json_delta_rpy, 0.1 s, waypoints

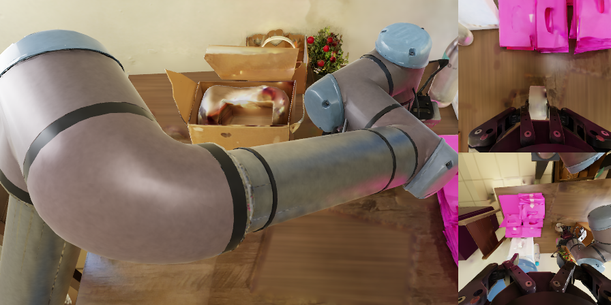R 378 -373 431, 48 1 -88, 1 100 2, 87. L 501 -160 77, 0 1 -100, -100 3 0, 37. Camera 4 9 814, 57 13 -81, 8 -99 -10

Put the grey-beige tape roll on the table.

{"left": {"position": {"x": 0.4, "y": 0.2, "z": -7.8}, "rotation": {"roll": 0.0, "pitch": 0.0, "yaw": -0.1}, "grip": 0.06}}
